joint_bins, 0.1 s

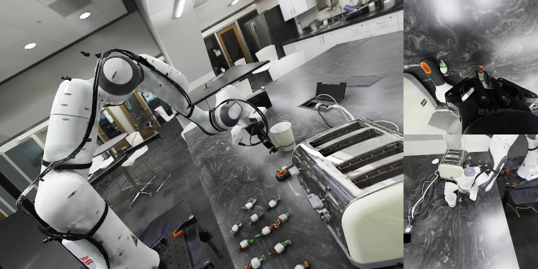R joints 26 42 -10 -108 -8 160 50, 650 177 42, 21 -10 -97, 40 91 0, 21. Camera 309 -533 512, 13 94 -31, 84 -27 -47

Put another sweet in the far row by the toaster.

125 123 127 120 127 132 124 0
